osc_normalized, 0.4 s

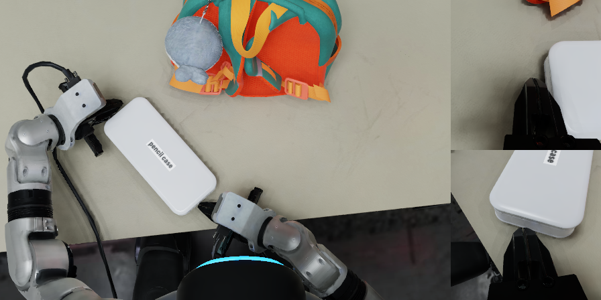R 172 45 10, 34 81 -49, 92 -40 -3, 0. L 343 195 18, 49 -65 -58, -81 -58 -3, 0. Camera 115 10 914, 17 0 -99, 1 -100 0

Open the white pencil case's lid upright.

[0.067, -0.154, -0.002, -0.012, -0.015, 0.025, 1.00, -0.208, 0.067, -0.009, -0.082, -0.044, -0.005, 1.00]
